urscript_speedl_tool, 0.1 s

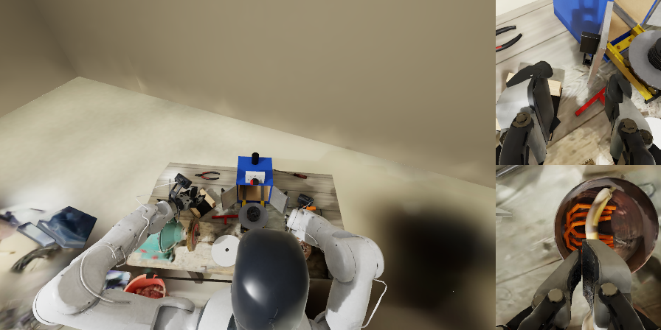R 284 1012 502, 21 85 48, 90 2 -44, 0. L -201 839 539, 58 41 70, 79 -9 -61, 39. Camera 1106, 2 76 65, 100 -2 0

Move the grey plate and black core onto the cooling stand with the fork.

speedl(in_tool([-0.014, -0.032, -0.056, 0.56, 0.21, -0.34]), a=5) # right
rq_move(255) # right
speedl(in_tool([-0.067, -0.131, 0.034, 0.35, -0.48, -0.38]), a=5) # left
rq_move(175) # left
